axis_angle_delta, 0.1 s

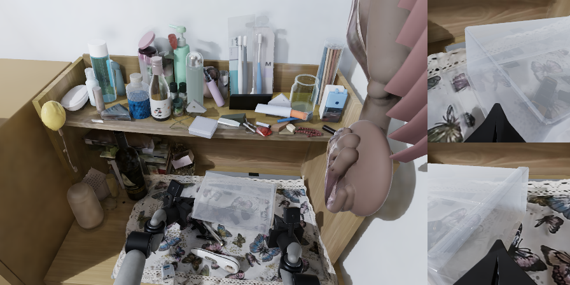R 545 -155 61, 94 22 -25, 21 -97 -9, 0. L 589 109 58, 74 -61 -28, -60 -79 13, 0. Camera 29 19 803, 76 4 -65, 7 -100 2

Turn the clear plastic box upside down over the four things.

right position: 0.6 1.8 -0.4; rotation: 0.46 0.76 0.46 5.6
left position: 0.3 -2.8 -0.2; rotation: -0.31 0.66 -0.69 4.4
